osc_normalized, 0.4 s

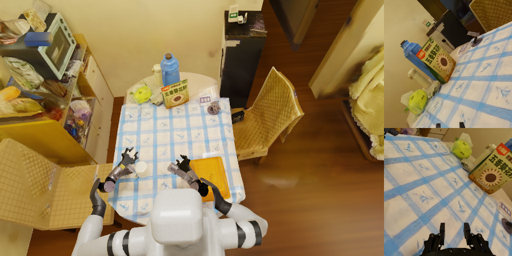R 453 14 152, 85 37 -38, 52 -65 55, 31. L 529 292 143, 86 -48 -18, -46 -57 -68, 32. Camera -94 -47 1373, 53 -2 -85, -7 -100 -3

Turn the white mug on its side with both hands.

[-0.074, 0.574, -0.055, -0.304, -0.258, 0.336, 0.76, -0.139, 0.160, -0.023, 0.331, -0.389, -0.400, 0.76]
